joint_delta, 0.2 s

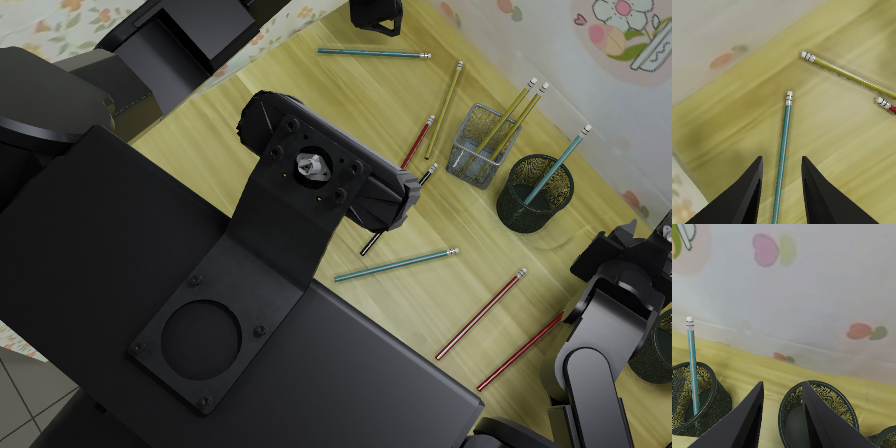R joints -2 36 38 -115 -26 -44 29, 520 -228 170, 91 1 -43, 0 -100 0, 29. L joints 36 -22 -21 57 27 -46 -63, 652 217 84, 27 -32 -91, -77 -63 -1, 30. Torso joints 40. Base. Camera 97 -88 908, 28 21 -94, 59 -80 0

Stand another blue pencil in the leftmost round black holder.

R500500500500500500500501 L548517458430474452500501 B500500500
